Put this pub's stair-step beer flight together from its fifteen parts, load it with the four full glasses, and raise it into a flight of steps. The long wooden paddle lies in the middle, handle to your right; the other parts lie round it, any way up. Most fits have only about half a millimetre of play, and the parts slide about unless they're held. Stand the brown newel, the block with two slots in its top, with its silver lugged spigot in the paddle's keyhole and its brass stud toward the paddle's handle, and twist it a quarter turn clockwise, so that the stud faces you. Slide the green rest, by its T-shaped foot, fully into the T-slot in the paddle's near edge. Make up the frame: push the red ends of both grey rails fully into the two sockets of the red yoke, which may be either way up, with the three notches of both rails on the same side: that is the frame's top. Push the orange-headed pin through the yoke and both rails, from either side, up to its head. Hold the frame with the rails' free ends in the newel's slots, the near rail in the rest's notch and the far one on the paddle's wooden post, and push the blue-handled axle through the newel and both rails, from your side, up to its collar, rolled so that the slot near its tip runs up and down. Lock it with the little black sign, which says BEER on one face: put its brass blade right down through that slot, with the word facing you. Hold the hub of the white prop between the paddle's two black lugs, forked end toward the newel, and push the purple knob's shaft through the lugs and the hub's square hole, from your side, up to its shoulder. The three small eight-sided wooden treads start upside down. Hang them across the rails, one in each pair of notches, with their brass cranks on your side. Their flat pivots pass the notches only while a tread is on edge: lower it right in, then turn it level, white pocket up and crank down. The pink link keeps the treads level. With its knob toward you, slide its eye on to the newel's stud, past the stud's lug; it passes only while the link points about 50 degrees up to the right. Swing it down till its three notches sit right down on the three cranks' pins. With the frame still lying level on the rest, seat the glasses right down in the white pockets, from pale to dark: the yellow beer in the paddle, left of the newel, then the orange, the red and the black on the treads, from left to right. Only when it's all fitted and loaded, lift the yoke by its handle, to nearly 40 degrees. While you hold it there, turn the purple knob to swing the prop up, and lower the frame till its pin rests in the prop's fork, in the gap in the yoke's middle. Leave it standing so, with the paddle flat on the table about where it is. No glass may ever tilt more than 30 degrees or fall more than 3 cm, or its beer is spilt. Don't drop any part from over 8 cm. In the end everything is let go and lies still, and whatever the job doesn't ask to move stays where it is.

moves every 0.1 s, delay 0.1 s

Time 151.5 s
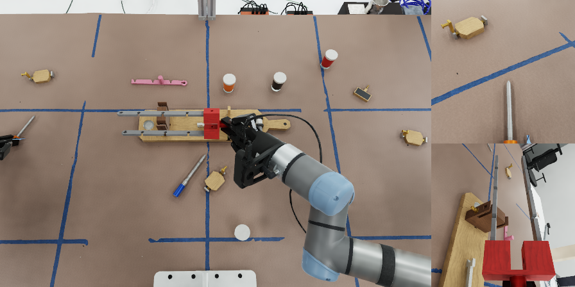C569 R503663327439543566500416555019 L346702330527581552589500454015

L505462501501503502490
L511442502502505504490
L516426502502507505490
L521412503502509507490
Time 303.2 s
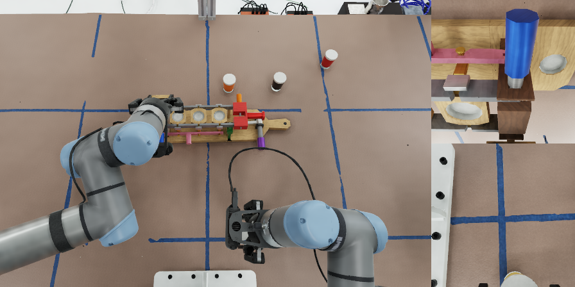C569 R515695262472596501503500600066 L460679355498570571400500497052

hold
R499499500500500500460 L499501499500499500520
R499499500500500500460 L499501499500499500520
R500500500500500500460 L499501499500500500520
L499501499500500500520
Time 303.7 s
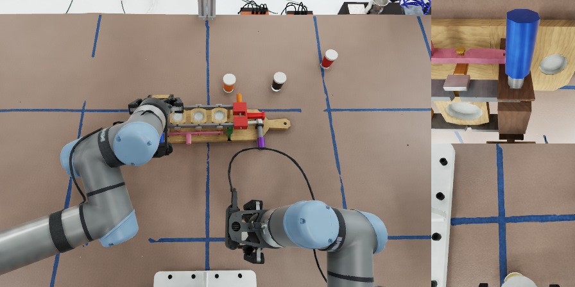C569 R515695262472596501503500600058 L460679355498570571400500497053

R501500500500500500460 L499500499500500500519
R501500500500500500460
R501500500500500500460
R501500500500500500460
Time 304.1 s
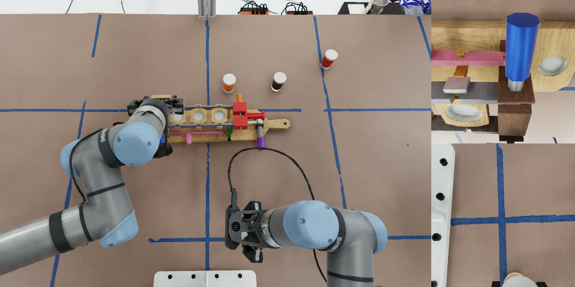C569 R515695262472596501503500600040 L460679354498570571400500497072

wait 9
R499496500
R499492500
R499478500 L501499499
R500466500 L501498498
R500448501 L501493493
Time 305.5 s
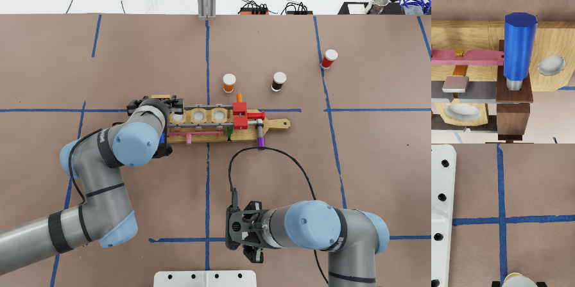C569 R515693262472596501503500600040 L460679354498570571400500497072

R500434501 L501488488
R495425506 L501483482
R491419511501500500490 L500480479
R480425522 L496481479499500501500
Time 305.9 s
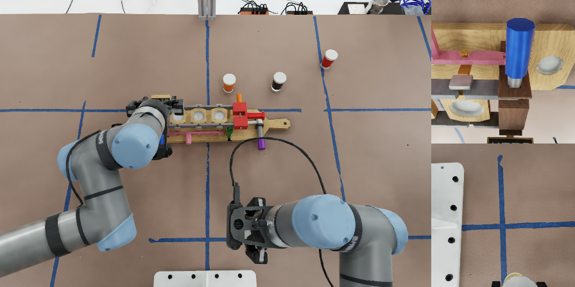C569 R515679262472596501503500600040 L460677352498570571400500496072

R472433533502500500490 L492484480498500501500
R461449545503500500490 L477488479493500503500
R453462555503500500490 L463491478489501504500
R446475563504500500490 L442492472482501506500
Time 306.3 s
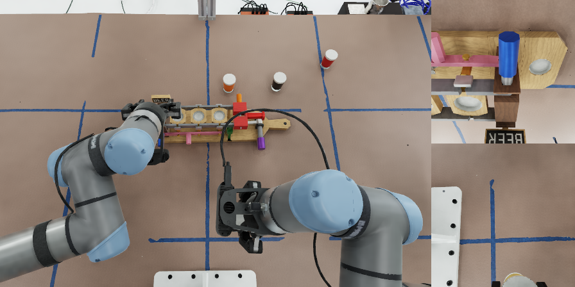C569 R508663269472596502503499600040 L458673347497572570400499496072

R441486568504500500490 L424490469476501507500
R438492571504500500490 L410490463471501507500
R437495572503500500490 L402489460467500506500
R436497573503500500490 L397488457465499503500
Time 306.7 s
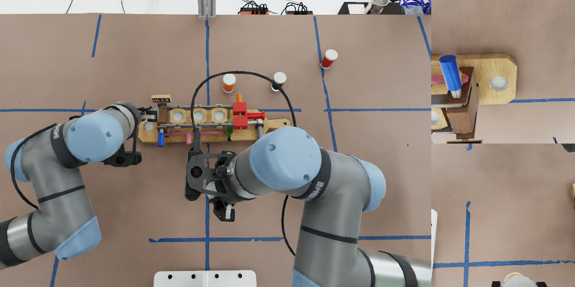C569 R495659284472596505503496600040 L442671340493583556400493498072

R436497574 L396488456464498501500
R436498574503500500490 L395487455464497497500
R436498575503500500490 L396487455465497494500
R435498575504500500490 L403487458469496492500
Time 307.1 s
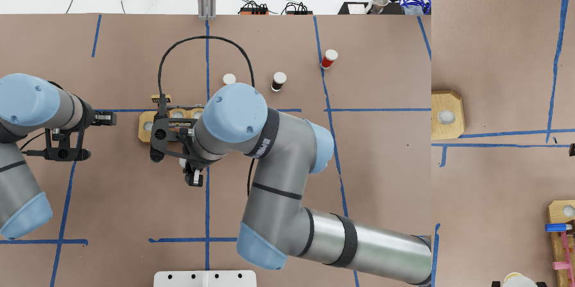C569 R480659302472596507503493600040 L417669330491595529400491499072

R435497575504500501490 L411487461473496491500
R436500574504500501490 L428489468480497493500
R437502573504500501490 L444491475486498494500
R441513568503500500490 L464494484491499496500
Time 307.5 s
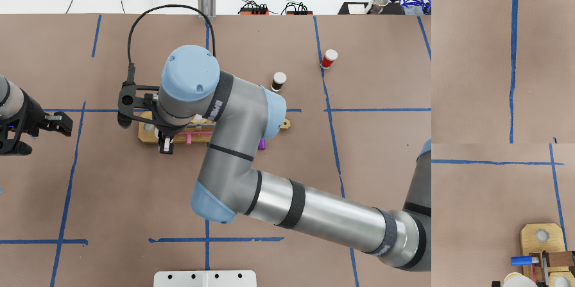C569 R464659319472595510503490599040 L395666320497600506400497497072

R445522563503500500490 L478496490495499497500
R455539551 L489497495
R464553541503500500490 L495498498
R476563528 L498499499
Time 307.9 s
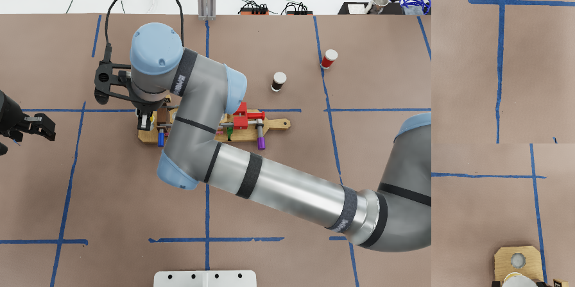C569 R451665334472595512504488599040 L388665317500600500400500496072

R485569518
R491564508
R495556503
R496541501
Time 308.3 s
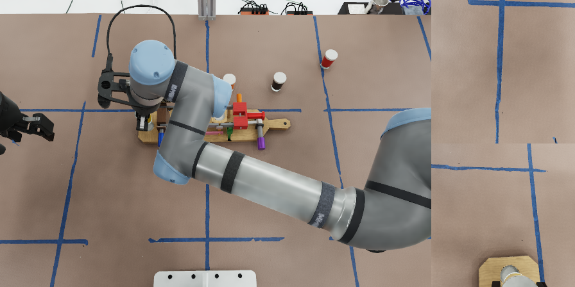C569 R447680339472595514504486599040 L388665317500600500400500496072

R497528500
R497516500
R497508499
R497504499
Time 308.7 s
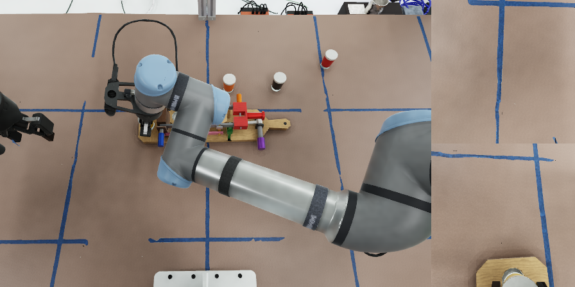C569 R447689340472595514504486599040 L388665317500600500400500496072

R497501499
R497500500
R497499500
R498498500
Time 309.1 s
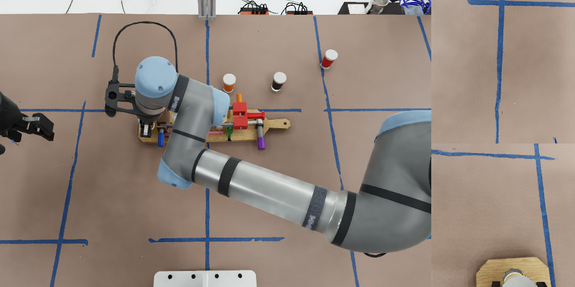C569 R447690340472595514504486599040 L388665317500600500400500496072

R498498500
hold
hold
hold
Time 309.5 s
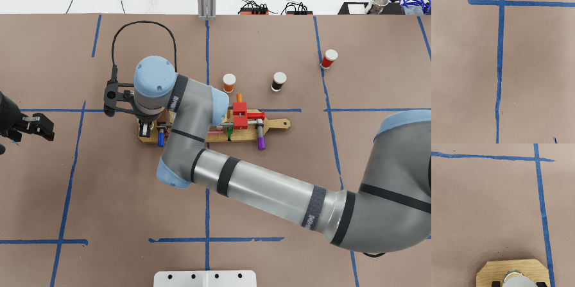C569 R446689340472595514504486599040 L388665317500600500400500496072

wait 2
R501502500500500501490
R500503500500500502490
R500503500
R501505500
R503507500
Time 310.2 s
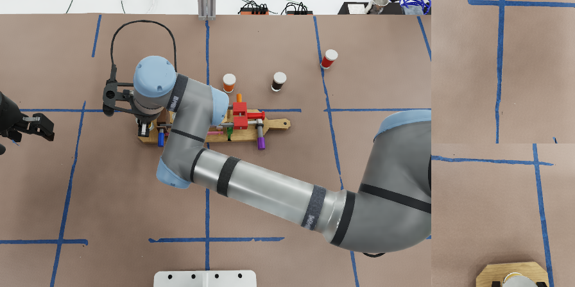C569 R445689340470594515504486599040 L388665317500600500400500496072

R503506500
R503506500
R503506500
R503507500
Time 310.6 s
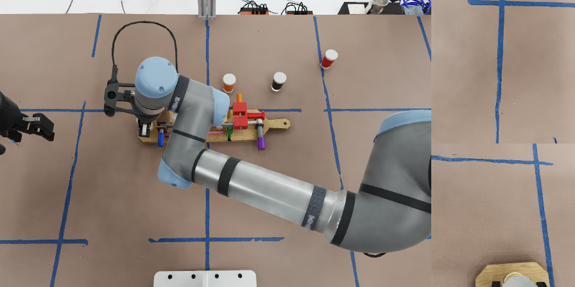C569 R445689340470594515504486599040 L388665317500600500400500496072

R502507500
R502506500498500500490
R502506500496500500490
R501504501495500500490
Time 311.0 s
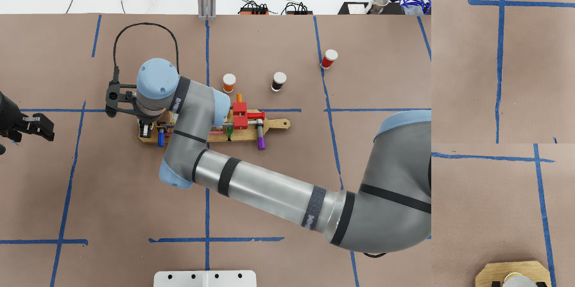C569 R446691340470594514504486599040 L388665317500600500400500496072

R500502503493500501490
R500501504494500500490
R500501504493500500490
R500501504493500500490
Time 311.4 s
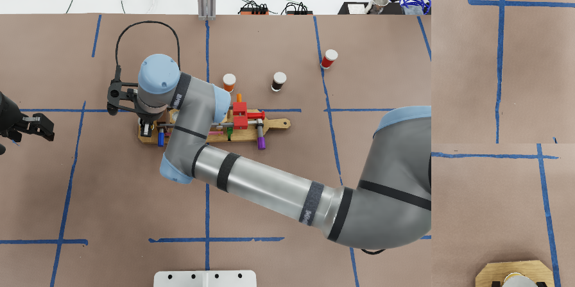C569 R446692340470595509504491600040 L388665317500600500400500496072

R500501503493500500490
R500500500500500500490
R500500500500500500490
R501499499
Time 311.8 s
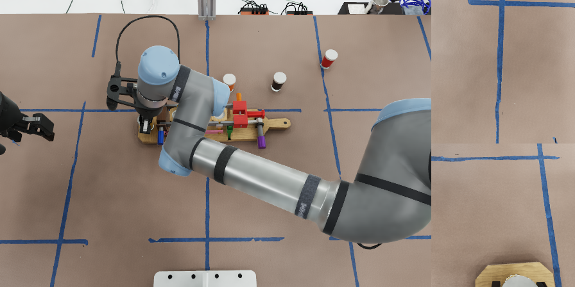C569 R445692340470595505503495600040 L388665317500600500400500496072

hold
hold
hold
hold
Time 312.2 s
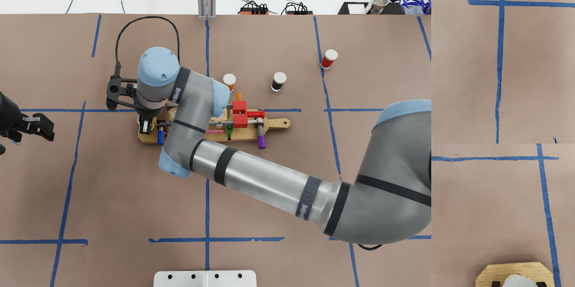C569 R445692340470595506504495600040 L388665317500600500400500496072

hold
hold
R501501500501499499490
R501501499502497499490
R501501499503495498490
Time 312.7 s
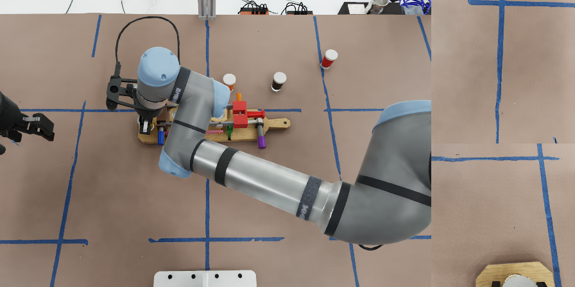C569 R445691340470595506503495600040 L388665317500600500400500496072

R501501499503494498490
R500502499503493498490
R500502499503492497490
R500502499502491497490
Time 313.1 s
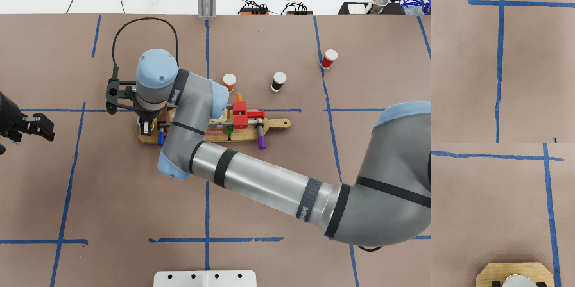C569 R445692340471595507498492600040 L388665317500600500400500496072

R500501499501490497490
R499501499500489497490
R499500500499489497490
R500500500498490498490
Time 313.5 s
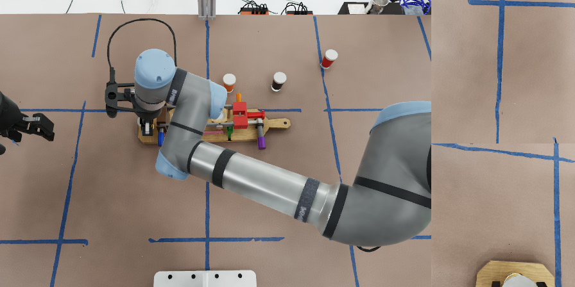C569 R446692339473596506490491599040 L388665317500600500400500496072

R500500500497490498490
R499499502496491499490
R500500502496492499490
R499500503496495500490
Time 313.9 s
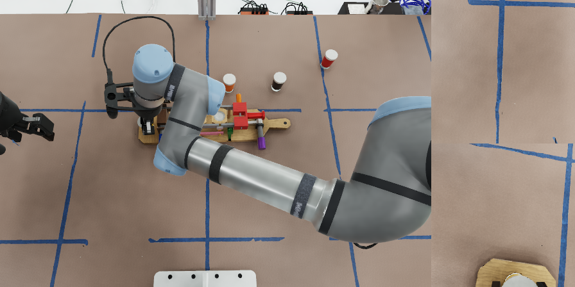C569 R446692339474597502481493598040 L388665317500600500400500496072

R499500504496496500490
R499500504496498500490
R499500503496499500490
R500500500500500500490
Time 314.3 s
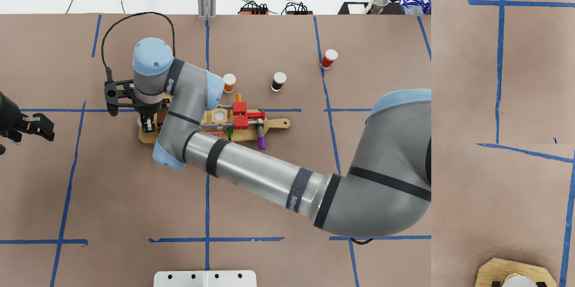C569 R445693339474597497478497597040 L388665317500600500400500496072

R500500500500500500490
hold
hold
hold
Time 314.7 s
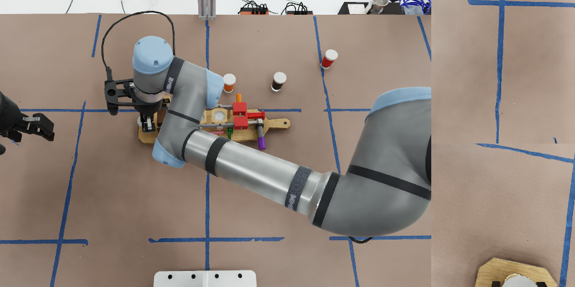C569 R445693339474597497477497597040 L388665317500600500400500496072

hold
hold
R500500500500500500514
R500500500500500500509
R500500500500500500509
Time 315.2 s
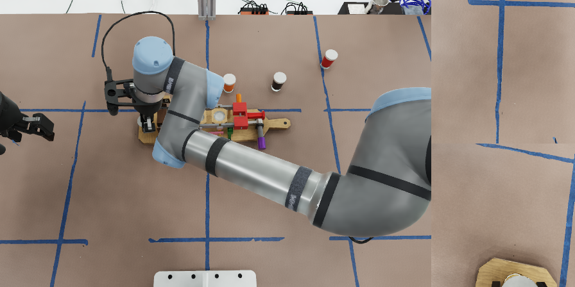C569 R445693339474597497477497597040 L388665317500600500400500496072

R500500500500500500509
R500500500500500500505
hold
hold
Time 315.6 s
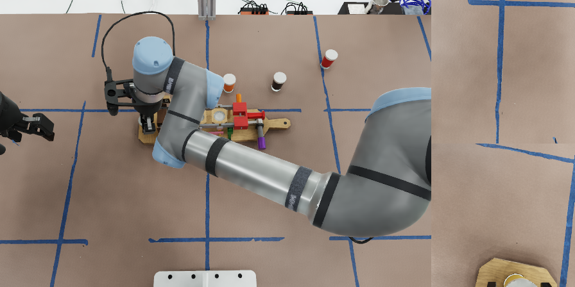C569 R445693339474597497477497597049 L388665317500600500400500496072

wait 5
R500499500
R500498500
R499492500
R498485499
R496476498
R495467498
R496458499500501500500
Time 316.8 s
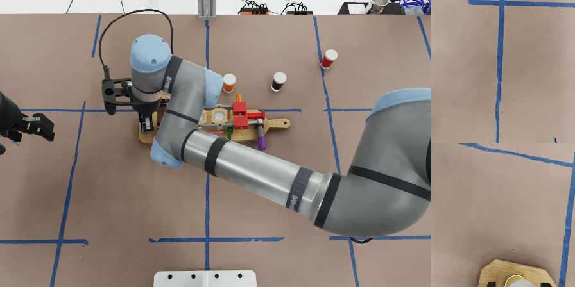C569 R445690339474597497477497597049 L388665317500600500400500496072

R497452500499502500500
R502449502498510499500
R507448505496518498500
R517454510493533497500
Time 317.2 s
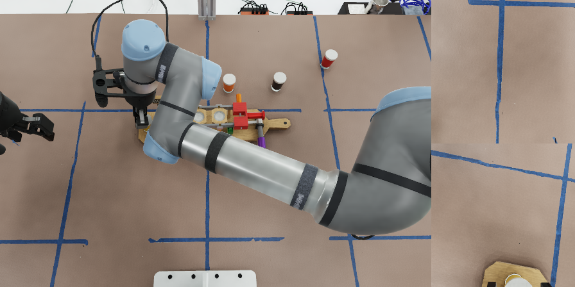C569 R444679338474597497480498598049 L388665317500600500400500496072

R524460515490545496500
R533471520488556495500
R540480524487564495500
R546487527487569494500
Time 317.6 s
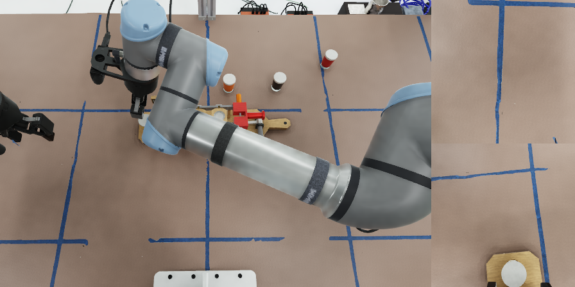C569 R449669341477597498513505599049 L388665317500600500400500496072

R551493530487572494500
R555496532487573494500
R558498534488574495500
R560498536489574495500
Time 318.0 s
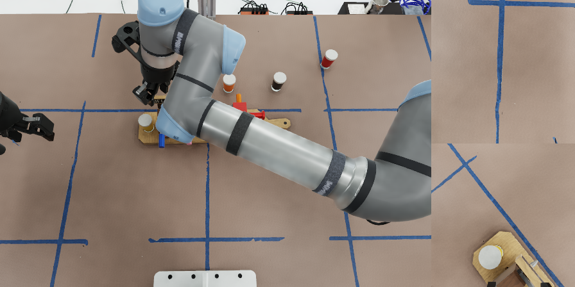C569 R460667348481598500566513574049 L388665317500600500400500496072

R562499537490574495500
R563499537490574495500
R564499537491575495500
R563499537492575495500
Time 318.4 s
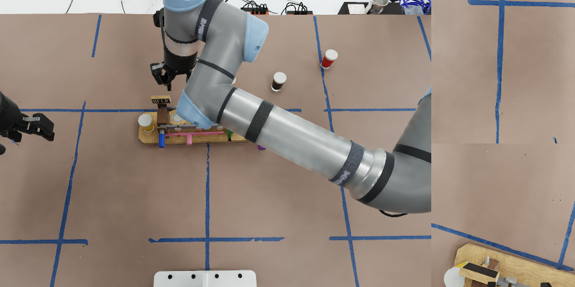C569 R474667357486599501597513520049 L388665317500600500400500496072

R562499537492575495500
R560499535493575496500
R558499534494575496500
R555501532494575496500
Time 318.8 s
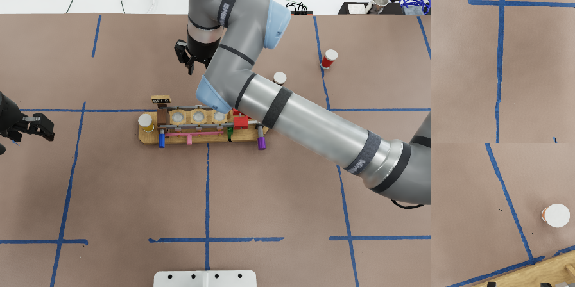C569 R489667365491600502591509459049 L388665317500600500400500496072

R552503530495575496500
R546512527496572496500
R542520524496568495500
R533530519497557496500
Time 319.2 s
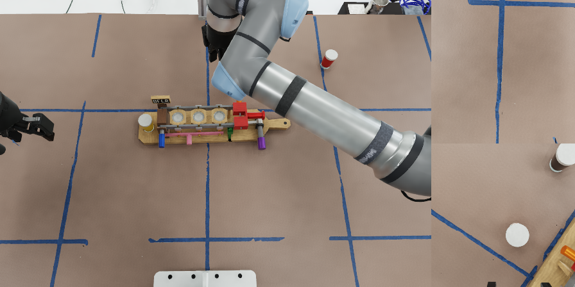C569 R501668373496600501550503413049 L388665317500600500400500496072

R526536515498547497500
R517536511499532498500
R511534508499520499500
R506525504500511499500
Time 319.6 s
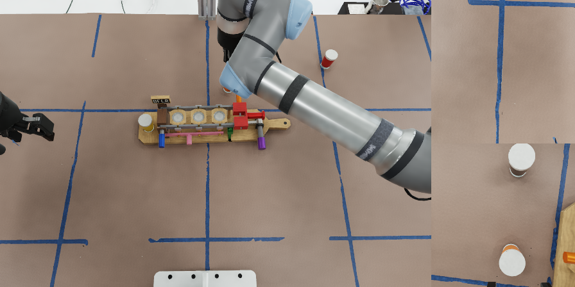C569 R508676376499600500511500401049 L388665317500600500400500496072

R502517501500505500500
R499508501
R498503501
R498501500
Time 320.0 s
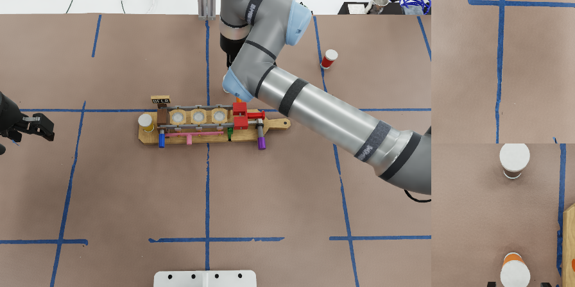C569 R510681377500600500504500400049 L388665317500600500400500496072

R498500500
R498500500
hold
hold
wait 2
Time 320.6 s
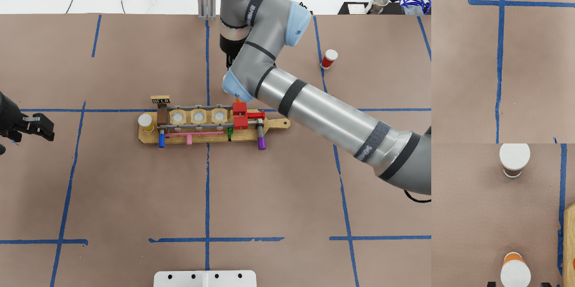C569 R509682377499600500504500400049 L388665317500600500400500496072

hold
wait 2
R501507500500501500517
R501514500499501500517
R501526500499501500517
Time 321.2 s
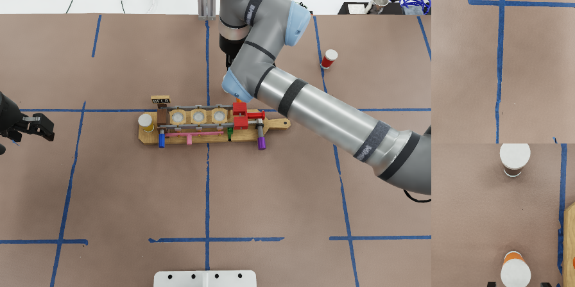C569 R509682377499600500504500400049 L388665317500600500400500496072

R500534500499501500516
R500536500
R500535500
R500528500
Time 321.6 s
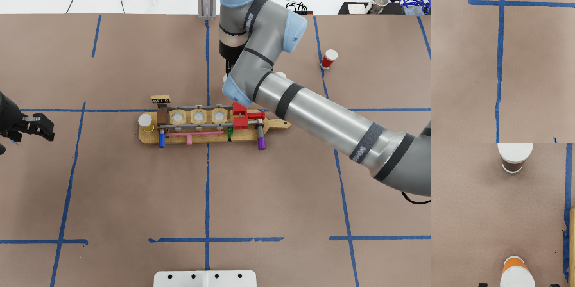C569 R509689377499600499503499400066 L388665317500600500400500496072

R500521500
R500514500
R500508500
R500504500
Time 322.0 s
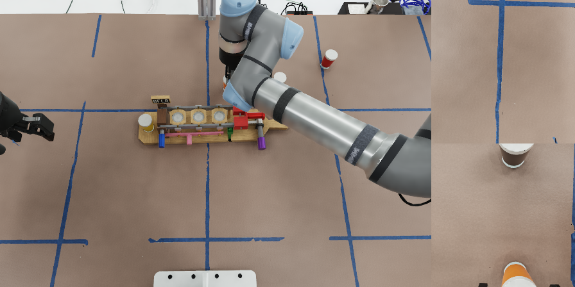C569 R509694377499600499503499400066 L388665317500600500400500496072

R500502500
hold
hold
hold
R500500500500500500460
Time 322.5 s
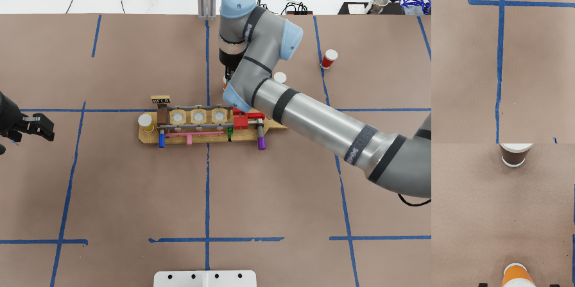C569 R509695377499600499503499400066 L388665317500600500400500496072

R500500500500500500460
R500500500500500500460
hold
R500500500500500500460
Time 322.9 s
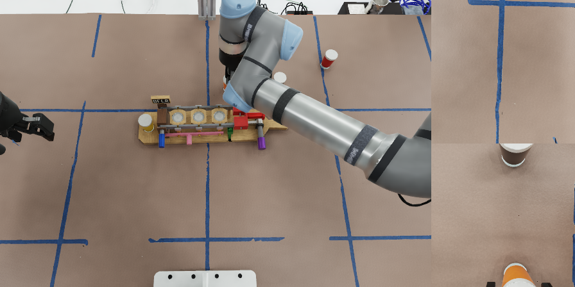C569 R509695377499600499503499400046 L388665317500600500400500496072

R500500500500500500460
R500500500500500500460
R500500500500500500460
hold
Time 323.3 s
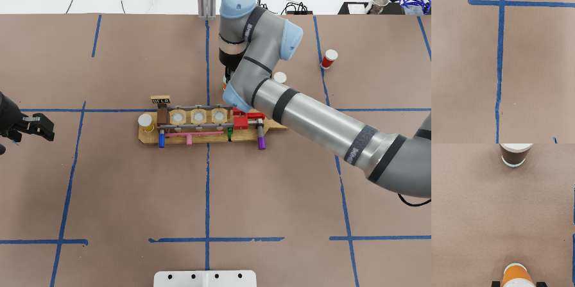C569 R509695377499600499503499400041 L388665317500600500400500496072

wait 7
R500496500
R500492500
R498480498
R498468497
R495454493501500500490
R492442489
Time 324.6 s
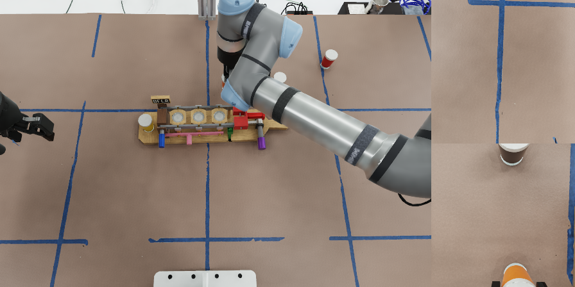C569 R508691377499600499503499400041 L388665317500600500400500496072

R482437480503500500490
R474436472504500500490
R464446462505500500490
R455458453506500500490
